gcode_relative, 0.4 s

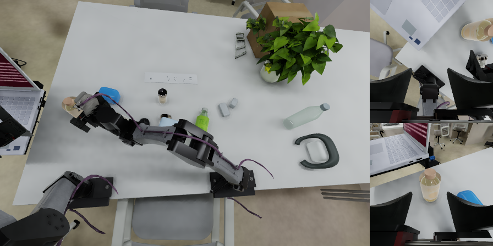R 290 318 119, 50 87 -5, 87 -50 0, 87. L 135 441 213, 30 29 -91, 70 -71 1, 87. Camera 7 3 707, 36 -14 -92, -5 -99 14

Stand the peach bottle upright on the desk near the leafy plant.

T1 G91 G1 X14.1 Y31.8 Z-14.9
